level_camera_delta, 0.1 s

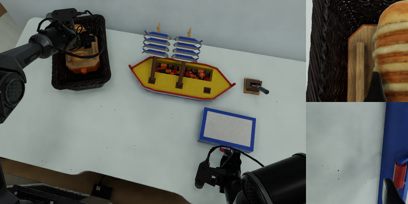R 228 761 112, 16 72 68, 16 -70 70, 27. L -266 703 502, -12 83 55, 98 2 18, 55. Camera 823, 0 93 37, 100 0 0

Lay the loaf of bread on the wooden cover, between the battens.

R500500500500500500501 L503526501500501500490
